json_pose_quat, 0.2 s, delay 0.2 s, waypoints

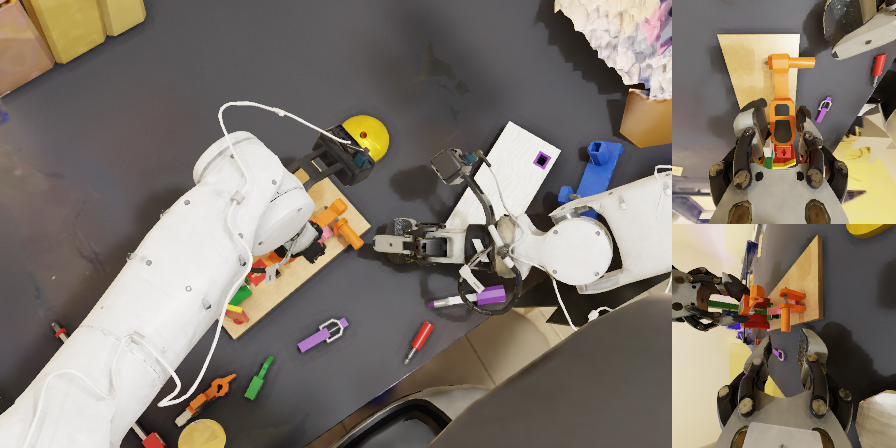R 366 -139 63, 64 69 -35, 6 -50 -87, 36. L 424 -51 105, -1 -18 -98, -99 -11 3, 37. Camera 208 46 1001, 22 -15 -96, -56 -83 0
{"right": {"position": [0.366, -0.139, 0.063], "rotation": [0.480, -0.808, 0.147, -0.308], "gripper": 0.036}, "left": {"position": [0.424, -0.051, 0.105], "rotation": [0.071, 0.743, -0.663, 0.056], "gripper": 0.037}}

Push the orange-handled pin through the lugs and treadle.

{"right": {"rotation": [0.481, -0.807, 0.149, -0.309], "gripper": 0.037}, "left": {"position": [0.427, -0.047, 0.087], "rotation": [0.040, 0.740, -0.669, 0.051], "gripper": 0.000}}
